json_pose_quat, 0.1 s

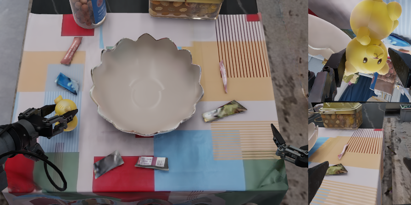R 421 -337 117, 92 25 -28, 26 -97 -3, 101. L 462 201 78, 63 -46 -62, 36 89 -29, 56. Camera 149 -1 868, 39 -2 -92, -1 -100 2
{"right": {"position": [0.421, -0.337, 0.117], "rotation": [0.087, -0.795, -0.096, -0.592], "gripper": 0.101}, "left": {"position": [0.462, 0.201, 0.078], "rotation": [0.380, 0.113, 0.893, -0.211], "gripper": 0.056}}

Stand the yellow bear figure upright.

{"left": {"position": [0.463, 0.198, 0.070], "rotation": [0.440, 0.126, 0.860, -0.225], "gripper": 0.016}}
